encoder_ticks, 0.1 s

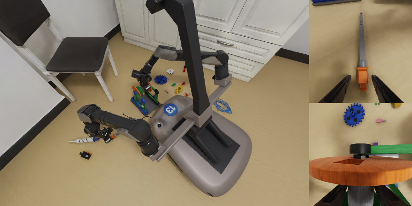R joints 41 159 -124 20 -27 126, 382 -1 186, 24 -1 -97, -97 7 -24, 46. L joints 21 168 -99 1 -26 118, 294 441 37, -3 -30 -95, -99 14 -1, 45. Camera -182 429 1061, 38 -38 -85, -71 -71 0
2517,3854,639,2274,1737,3482,46,2285,3961,927,2055,1751,3396,45

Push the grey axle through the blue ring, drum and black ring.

2517,3854,639,2273,1737,3482,0,2277,3997,892,2053,1757,3388,44
